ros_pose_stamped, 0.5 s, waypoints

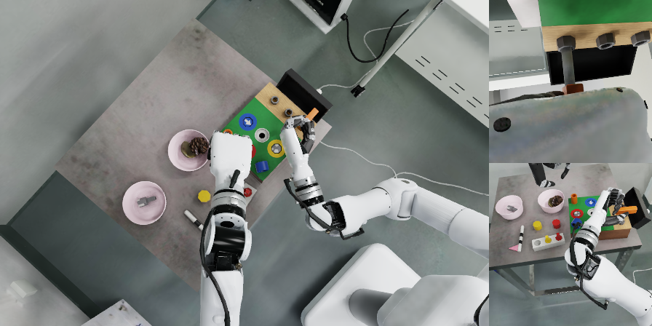R 515 -148 135, 26 -85 -46, 96 22 15, 16, tips -38 130 188, -45 167 207, -50 121 152, -70 125 143, -91 131 136. L 547 63 238, 5 -19 -98, 62 -76 18, 24, tips 22 98 202, 22 159 213, 33 118 159, 55 122 155, 77 127 151. Camera 441 145 1001, 12 -11 -99, -69 -73 0
right_pose: {position: {x: 0.5146, y: -0.1476, z: 0.1347}, orientation: {x: 0.564, y: 0.642, z: -0.271, w: 0.443}}
right_gripper: {position: 0.0164}
right_thumb: {thumb_x: -0.0384, thumb_y: 0.1304, thumb_z: 0.1876}
right_index: {index_x: -0.0452, index_y: 0.1668, index_z: 0.2071}
right_middle: {middle_x: -0.0500, middle_y: 0.1214, middle_z: 0.1520}
right_ring: {ring_x: -0.0702, ring_y: 0.1248, ring_z: 0.1430}
right_little: {little_x: -0.0911, little_y: 0.1306, little_z: 0.1360}
left_pose: {position: {x: 0.5469, y: 0.0631, z: 0.2384}, orientation: {x: 0.939, y: 0.330, z: -0.009, w: 0.098}}
left_gripper: {position: 0.0243}
left_thumb: {thumb_x: 0.0216, thumb_y: 0.0983, thumb_z: 0.2015}
left_index: {index_x: 0.0223, index_y: 0.1589, index_z: 0.2133}
left_middle: {middle_x: 0.0330, middle_y: 0.1181, middle_z: 0.1592}
left_ring: {ring_x: 0.0549, ring_y: 0.1219, ring_z: 0.1547}
left_little: {little_x: 0.0766, little_y: 0.1266, little_z: 0.1508}

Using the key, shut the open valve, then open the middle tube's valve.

right_pose: {position: {x: 0.5152, y: -0.1422, z: 0.1330}, orientation: {x: 0.590, y: 0.622, z: -0.289, w: 0.426}}
right_gripper: {position: 0.0000}
right_thumb: {thumb_x: -0.0384, thumb_y: 0.1303, thumb_z: 0.1877}
right_index: {index_x: -0.0452, index_y: 0.1661, index_z: 0.2070}
left_pose: {position: {x: 0.5471, y: 0.0632, z: 0.2385}, orientation: {x: 0.939, y: 0.330, z: -0.009, w: 0.098}}
left_gripper: {position: 0.0300}
left_thumb: {thumb_x: 0.0216, thumb_y: 0.0987, thumb_z: 0.2015}
left_index: {index_x: 0.0223, index_y: 0.1586, index_z: 0.2133}
